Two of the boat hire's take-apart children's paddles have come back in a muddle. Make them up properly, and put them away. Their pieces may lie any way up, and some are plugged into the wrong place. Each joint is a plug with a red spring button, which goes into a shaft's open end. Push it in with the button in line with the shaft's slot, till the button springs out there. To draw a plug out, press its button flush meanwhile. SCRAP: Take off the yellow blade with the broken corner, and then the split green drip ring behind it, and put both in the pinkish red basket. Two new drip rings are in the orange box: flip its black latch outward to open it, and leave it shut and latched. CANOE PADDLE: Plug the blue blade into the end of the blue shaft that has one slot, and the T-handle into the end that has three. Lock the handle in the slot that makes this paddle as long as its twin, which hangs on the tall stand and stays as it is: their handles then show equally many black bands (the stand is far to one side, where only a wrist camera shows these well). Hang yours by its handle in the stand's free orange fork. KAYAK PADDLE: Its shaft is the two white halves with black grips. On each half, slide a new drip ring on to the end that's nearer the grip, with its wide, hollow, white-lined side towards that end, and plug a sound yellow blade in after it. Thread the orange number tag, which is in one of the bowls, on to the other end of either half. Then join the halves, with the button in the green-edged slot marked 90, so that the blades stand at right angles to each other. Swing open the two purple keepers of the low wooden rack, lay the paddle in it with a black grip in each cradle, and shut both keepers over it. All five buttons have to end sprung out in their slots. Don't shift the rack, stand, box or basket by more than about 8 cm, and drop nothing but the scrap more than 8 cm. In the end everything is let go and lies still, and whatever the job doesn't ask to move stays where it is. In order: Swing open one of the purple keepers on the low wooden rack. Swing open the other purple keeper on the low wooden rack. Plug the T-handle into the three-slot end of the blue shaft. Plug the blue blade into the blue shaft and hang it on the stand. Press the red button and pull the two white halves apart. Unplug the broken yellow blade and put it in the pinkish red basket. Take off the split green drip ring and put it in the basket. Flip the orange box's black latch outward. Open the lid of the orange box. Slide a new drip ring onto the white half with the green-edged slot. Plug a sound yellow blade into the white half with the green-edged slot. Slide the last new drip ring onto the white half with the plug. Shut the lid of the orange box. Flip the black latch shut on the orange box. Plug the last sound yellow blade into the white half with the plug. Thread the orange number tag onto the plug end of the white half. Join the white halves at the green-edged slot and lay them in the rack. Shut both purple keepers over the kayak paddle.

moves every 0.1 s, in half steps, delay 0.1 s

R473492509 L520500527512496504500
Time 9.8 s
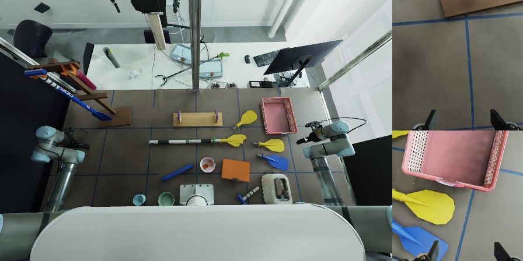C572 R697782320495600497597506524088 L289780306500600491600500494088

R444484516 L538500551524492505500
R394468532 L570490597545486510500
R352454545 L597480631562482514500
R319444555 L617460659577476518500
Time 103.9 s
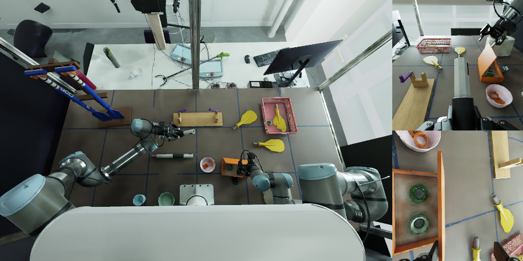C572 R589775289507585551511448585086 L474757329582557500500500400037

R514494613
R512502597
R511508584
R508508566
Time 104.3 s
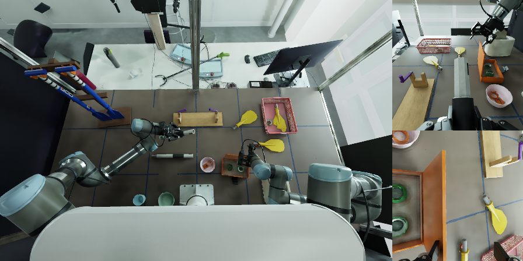C572 R590774304507585551511448585086 L474757329582557500500500400037

R506508552
R494504502498500501500
R483500457494500500500
R465498393486500502500
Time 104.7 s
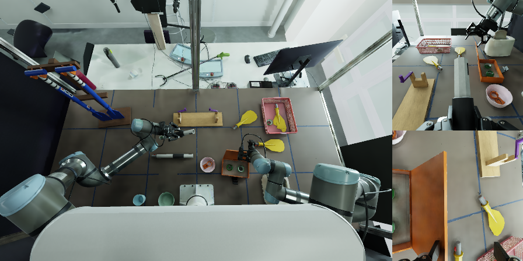C572 R591774308507586551511448585086 L474757329582557500500500400037

R450496341479500502500
R460542322458500504490
R472586317438500508490
R494624343426500509481
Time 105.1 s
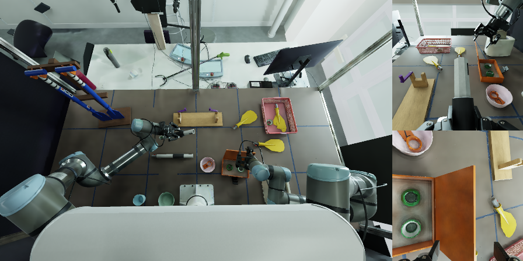C572 R585776290506591541512459590086 L474757329582557500500500400037

R511648368420502511481
R516636403430502509485
R517616430441500509488
R512580456459500506494
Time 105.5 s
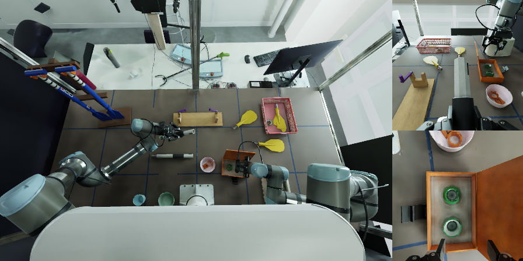C572 R586791276503599514513486598069 L474757329582557500500500400037

R507550475476500504500
R504528488486500502500
R502514495494500500500
R501508497
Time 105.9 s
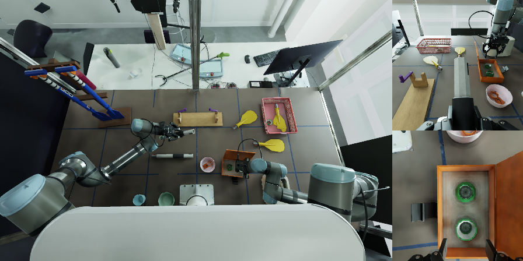C572 R587798272501600501513499599064 L474757329582557500500500400037

hold
hold
hold
hold
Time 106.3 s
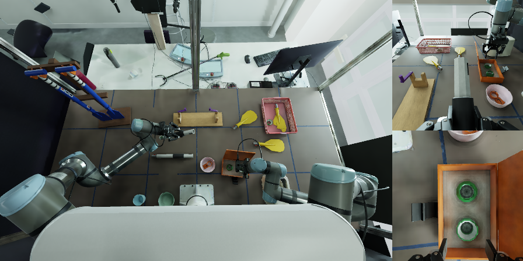C572 R587799272501600500513500599064 L474757329582557500500500400037

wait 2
R498522505
R497548510501496502500
R498570512
R497584510
R499582507
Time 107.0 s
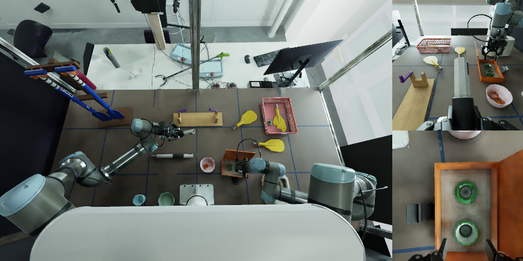C572 R587804273500600500512500599064 L474757329582557500500500400037

R500576504
R501560502
R500548500
R500532500500500500460
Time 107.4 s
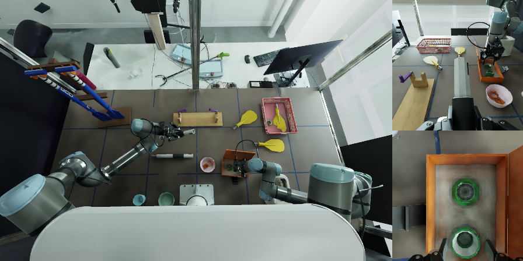C572 R587814273500600500512500599064 L474757329582557500500500400037

R499520498500500500460
R499510498500500500460
R499504498
R499500498500500500460
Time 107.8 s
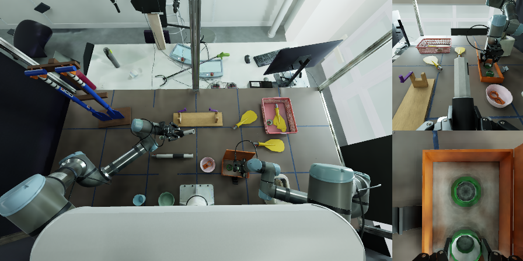C572 R587816273500600500512500599052 L474757329582557500500500400037

R500498500500500500460
R500498500500500500460
R500498500500500500460
hold
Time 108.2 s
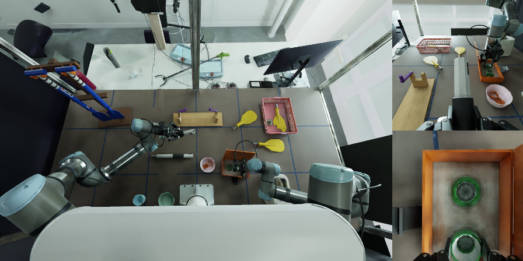C572 R587816273500600500512500599050 L474757329582557500500500400037

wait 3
R502468499
R502438499
R502386499
R502344499
R500308500
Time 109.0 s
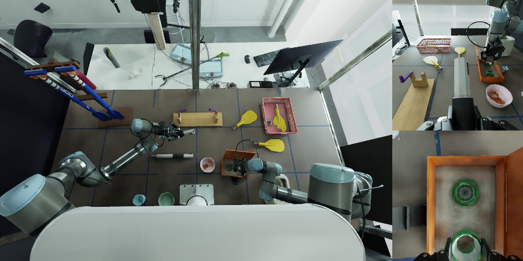C572 R587807274500600500512500599050 L474757329582557500500500400037

R500284500
R481278512500498506490
R464276523501498513490
R425302548501496528490
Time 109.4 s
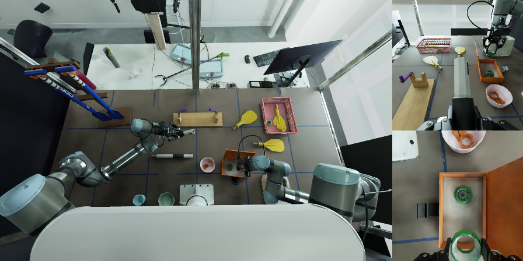C572 R586782275499600500511500599050 L474757329582557500500500400037

R388324570501496540490
R353364590503494550490
R330392607503494559490
R315418617504492563490
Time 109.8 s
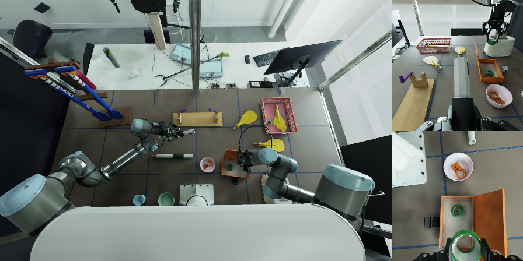C572 R574764282484599501510501599050 L474757329582557500500500400037

R307432625503492566490
R304440628504492568490
R302442629504492568490
R302444629505492569490
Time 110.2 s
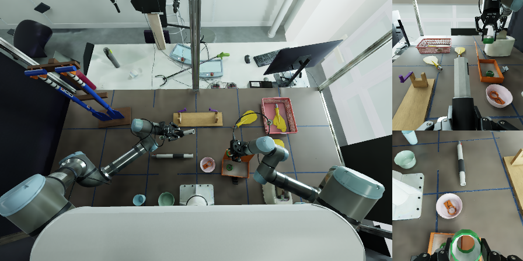C572 R551755296458591501507502600050 L474757329582557500500500400037

R301446627505492569490
R305446625504492568490
R307446625504492568490
R324450613503494561490
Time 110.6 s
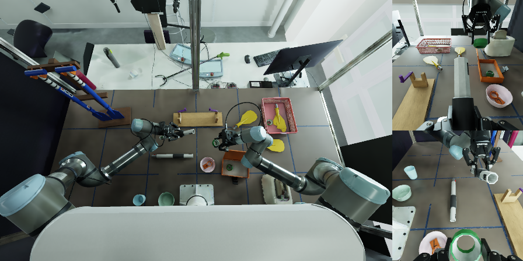C572 R524748314431573501503501600050 L474757329582557500500500400037

R341454602501494556490
R370462584501494545490
R395470567500496537490
R430480546502496525490
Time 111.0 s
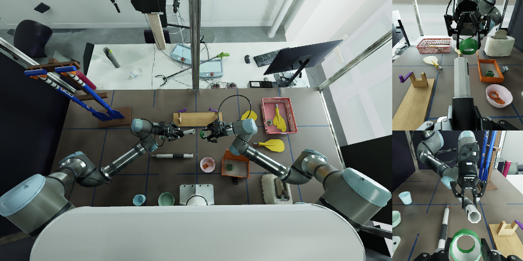C572 R507743324418557500501500600050 L474757329582557500500500400037

R456488529500498515490
R476494516501500508490
R489496509
R495498504
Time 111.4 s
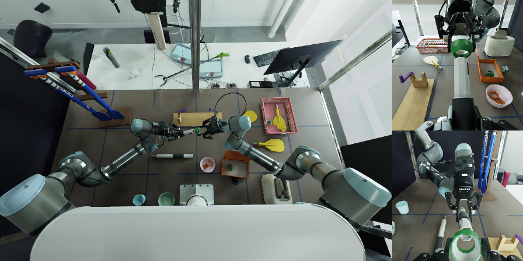C572 R500741328414551500500500600050 L474757329582557500500500400037

hold
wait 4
R491502499497498499490
R483502501
R478506500
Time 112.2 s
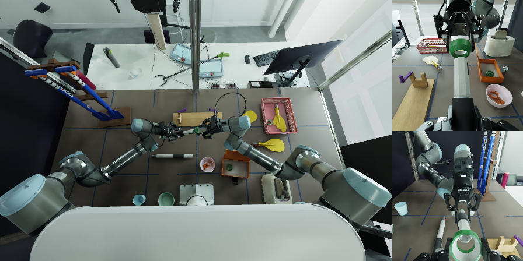C572 R499741329413550500500500600050 L474757329582557500500500400037

R474510500
R471514499
R470516500
R459524500
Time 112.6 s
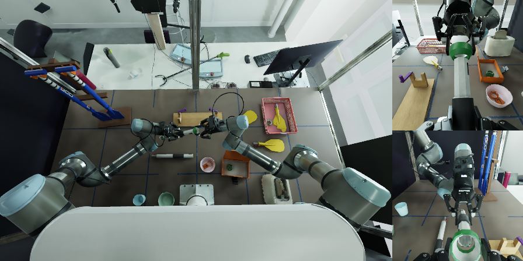C572 R496742329414550499499501600050 L474757329582557500500500400037

R450530499
R442536500
R435538501
R437536500
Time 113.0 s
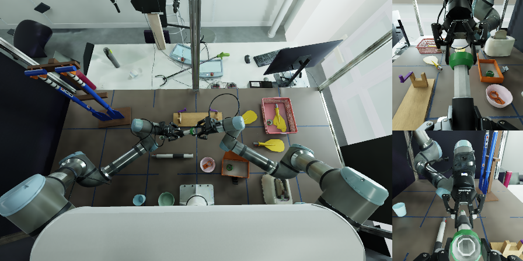C572 R491745329414550499499501600050 L474757329582557500500500400037

R442534500
R454528499
R463522500
R476514499
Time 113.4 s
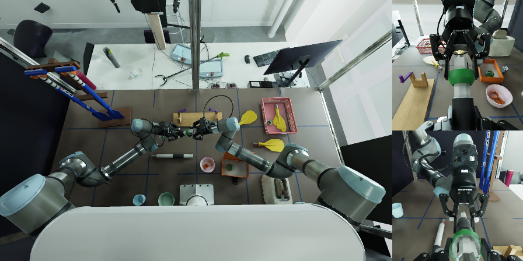C572 R483750329414551499499501600050 L474757329582557500500500400037

R485508500
R491504499
R496502500
hold
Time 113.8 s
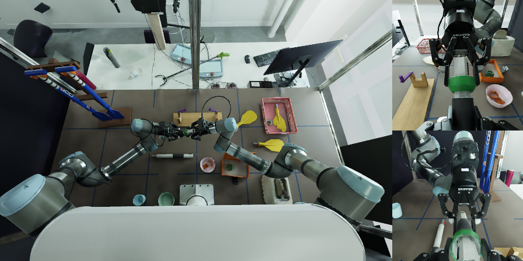C572 R482751329414551499499501600050 L474757329582557500500500400037

hold
hold
hold
R502498499500498500520
R503498501500498500520
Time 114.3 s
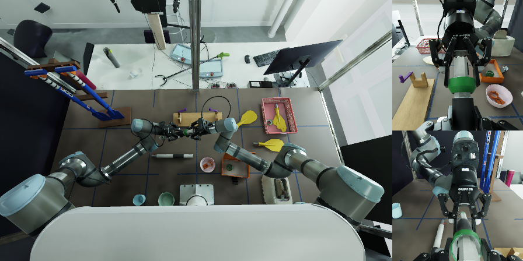C572 R481751329414550499499501600050 L474757329582557500500500400037

R504498500500498500520
R504496500500498500520
R531482502500500500519
R555468503
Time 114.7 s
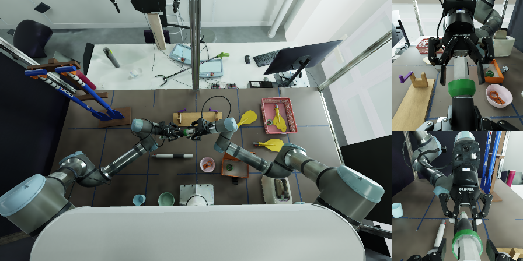C572 R482751329414550498498501600070 L474757329582557500500500400037

R605448502500500496500
R646434503500502494500
R685448502501502482500
R712464500499502472500
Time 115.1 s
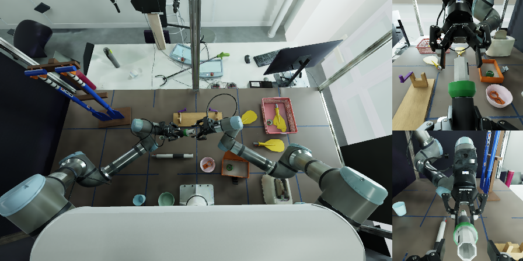C572 R492746329414551498498501600070 L474757329582557500500500400037

R728488497501502461500 L506510500501502517490
R738504495500500452500 L511522500499502535490
R744516493500500448500 L516534498499502556490
R745520492500500446500 L522542495500504574490
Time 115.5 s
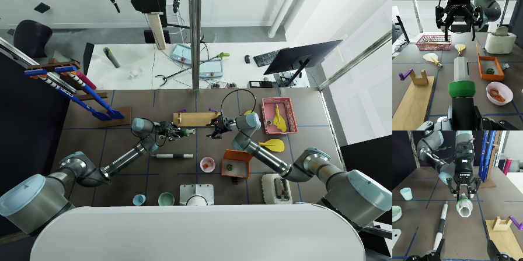C572 R522744329424565499498500600070 L475759330577564500501500400037

R747524490500502446500 L519540494501504571490
R747524490500502446500 L516536491501504565490
R747528490500502446500 L508524493500504548490
R747532490500502446500 L505516491500502530490
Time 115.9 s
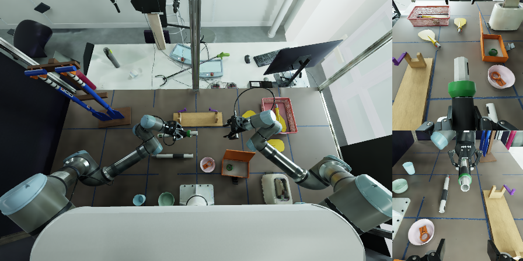C572 R551747329441581499499500600070 L477764330556583500500500400037

R744544489498502449500 L502508495500502515490
R741556488500502452500 L502504495500502506490
R734576486500502457500
R728592487499504461500
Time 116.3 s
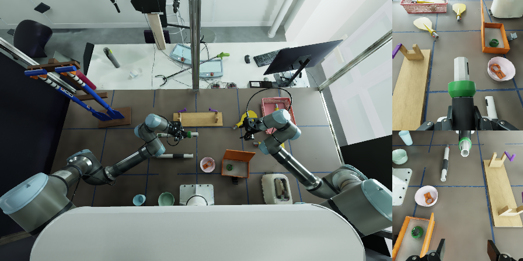C572 R576751328457590499499500600070 L477765329551586499499500400037

R717612487499504466494
R706628487499504470494
R696646487499506477492
R687658488499506481490
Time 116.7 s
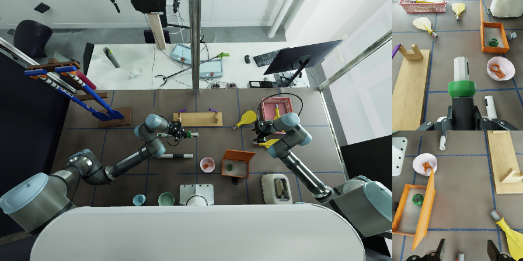C572 R605766326472596500501501600066 L477765329550586499498500400037

R680666487499506483493
R675670484500506485495
R660660484499504487494
R645648486500504489500
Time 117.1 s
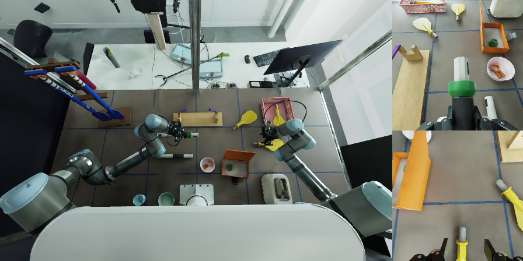C572 R623783326478597500503500600060 L478765329551586499498500400037

R618620488499504492500
R595596489499504492500
R564564493500502494500
R541540494
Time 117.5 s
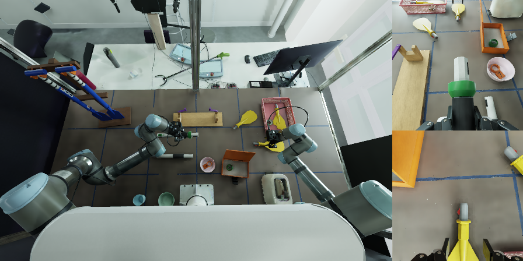C572 R639799324482598500504501600057 L478765329551586499498500400037

R524522496
R514512497
R507506497
R506504498
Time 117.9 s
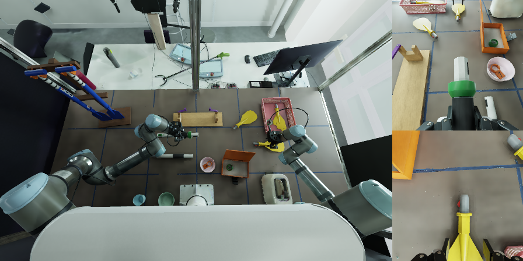C572 R641802324483598500505500600057 L478765329551586499498500400037

R504502498
hold
hold
hold
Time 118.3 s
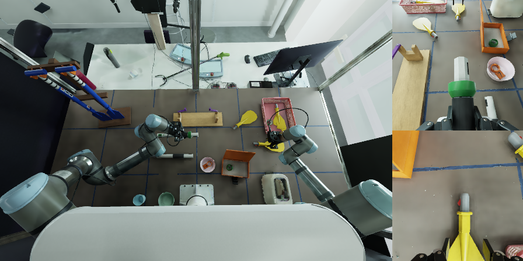C572 R642802324483599500505500600057 L478765329551586499498500400037

hold
R487522499500502500500
R474544500
R468564500
R462576503500504500500
R468576502
R473572502
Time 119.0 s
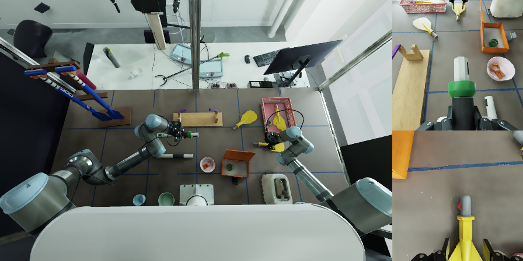C572 R639809324483599500506501600057 L478765329551586499498500400037

R482558503
R486546503
R490530502501500502460
R493520503501500502460
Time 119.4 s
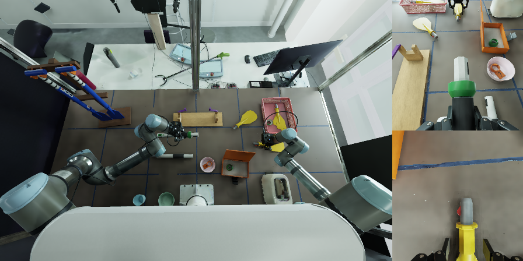C572 R637816324483599500507501600057 L478765329551586499498500400037

R494510502501500502460
R496502502
R496498502500500500460
R496494502500500500470
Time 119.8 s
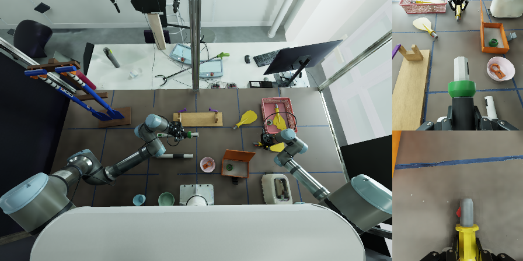C572 R637818324483599501507501600028 L478765329551586499498500400037

R496494502500500500473
R496494502500498500473
R496496502503498501473
R499496503
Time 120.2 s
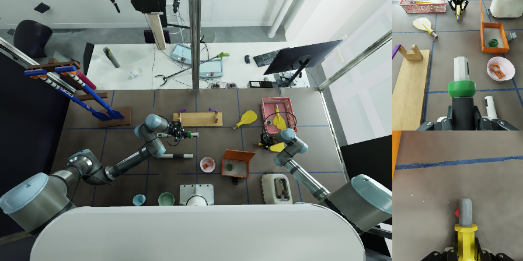C572 R636818324483599500507501600027 L478765329551586499498500400037

hold
hold
hold
hold
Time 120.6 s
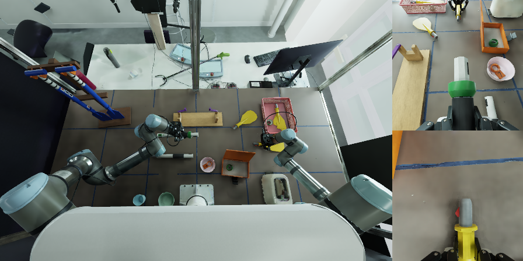C572 R636818324483598501506500600027 L478765329551586499498500400037

R500470500
R500438500
R486386503
R475342508
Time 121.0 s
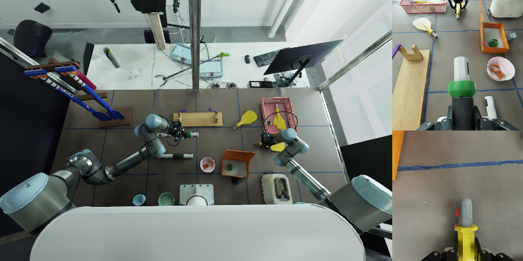C572 R636813324483598502506499600027 L478765329551586499498500400037

R444314512497500499490
R420300516
R378316513498500494490
R341336513499498492490
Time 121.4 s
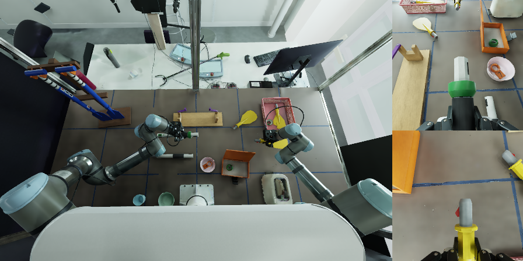C572 R631794326483599501506500600027 L478765329551586499498500400037

R309370509498498490490
R289396507499496487490
R274416502499496487490
R267428500499496487490
